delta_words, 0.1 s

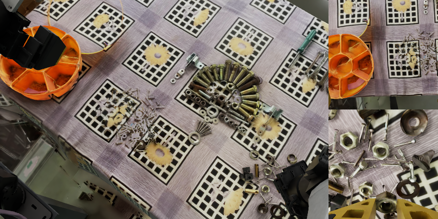R 263 686 80, 4 100 5, 39 3 -92, 16. L -216 438 313, 29 88 37, 78 1 -63, 94. Camera 749, 0 93 37, 100 0 0

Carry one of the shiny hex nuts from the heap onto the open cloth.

R right 1 up 3 away 2 tipaway 1 close 5 L right 0 tipaway 0
